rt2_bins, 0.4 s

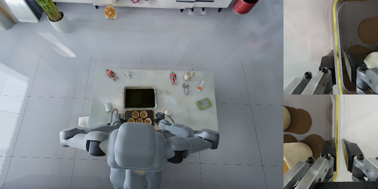R 245 -156 34, 25 15 -96, 9 -99 -13, 14. L 217 161 30, 27 -11 -96, 8 -99 13, 14. Camera 54 -11 1494, 29 1 -96, 8 -100 1

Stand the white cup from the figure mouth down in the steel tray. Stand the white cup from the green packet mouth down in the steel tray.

0 125 116 167 130 118 143 115 123 142 153 127 118 134 115
